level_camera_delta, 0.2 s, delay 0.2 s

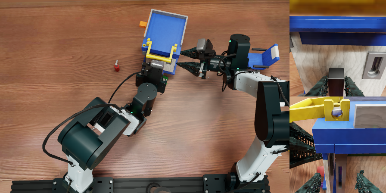R 129 756 398, -95 17 24, 25 -1 97, 35. L 42 775 387, 27 16 95, 96 0 -27, 16. Camera 899, 0 95 33, 100 0 0

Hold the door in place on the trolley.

R500500500500500500501 L500501506501498500484
